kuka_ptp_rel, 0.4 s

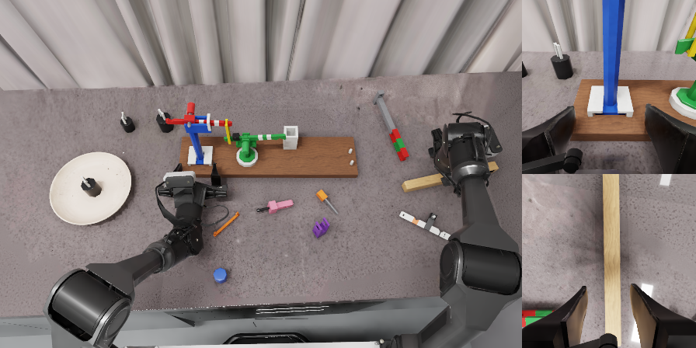R joints -11 105 -89 -15 64 72, 395 -441 65, 17 -31 -94, -97 -20 -11, 46. L joints -29 100 -41 -44 -42 24, 426 155 43, 94 -3 -34, -3 -100 0, 77. Camera 2 9 852, 45 -1 -89, -3 -100 0

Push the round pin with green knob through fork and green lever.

R: PTP_REL {A1 0.00, A2 0.00, A3 0.12, A4 0.25, A5 0.00, A6 -0.21}
L: PTP_REL {A1 1.23, A2 1.81, A3 -2.32, A4 1.22, A5 0.88, A6 -0.30}
L: GRIP(78.0)
